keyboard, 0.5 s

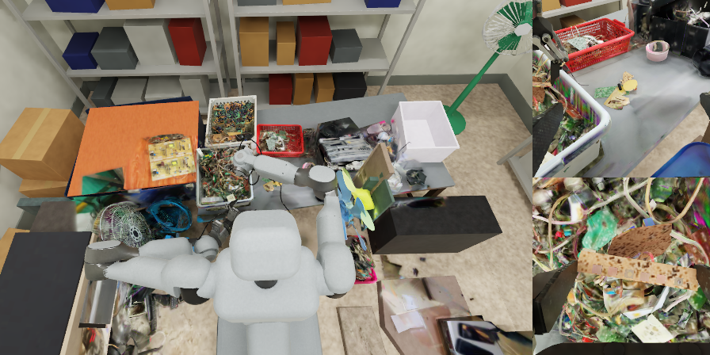R -173 1250 749, -23 93 28, 92 30 -26, 90. L -97 1176 543, 49 35 80, 85 0 -52, 99. Camera 1408, -1 86 51, 100 1 0

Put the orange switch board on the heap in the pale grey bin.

R> a15 f27 s7 k2 e8 j6 x35
